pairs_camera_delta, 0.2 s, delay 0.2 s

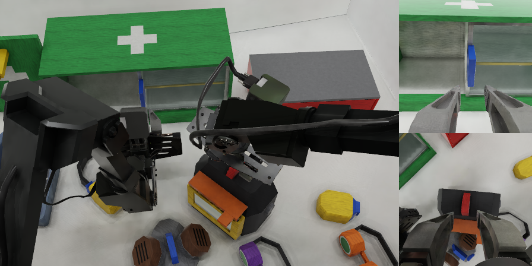R 62 47 737, 9 28 96, 81 54 -23, 34. L -114 -34 866, -8 -70 71, 100 -6 5, 25. Camera 826, 0 -55 -83

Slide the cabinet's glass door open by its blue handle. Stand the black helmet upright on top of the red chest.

R: position x=-8 y=+1 z=-1 rotation rx=-5.3 ry=+5.8 rz=+2.7 grip=+1 | L: position x=-1 y=-7 z=-3 rotation rx=+1.6 ry=-0.4 rz=-0.4 grip=+1
